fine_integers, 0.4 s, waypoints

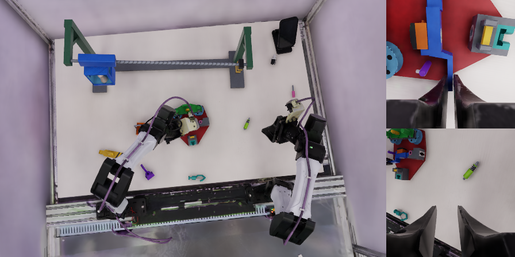R 239 -289 183, 62 49 -61, 18 -85 -49, 29. L 283 52 33, 9 -54 -83, -98 -20 2, 6. Camera 40 21 1391, 19 -3 -98, -10 -99 1
23934,-28882,18312,-24203,39,-9307,2904,28251,5217,3350,20917,-16933,6092,582

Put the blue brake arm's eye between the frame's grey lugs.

23930,-28877,18306,-24191,27,-9321,2854,28642,4214,3231,20973,-16897,6267,0
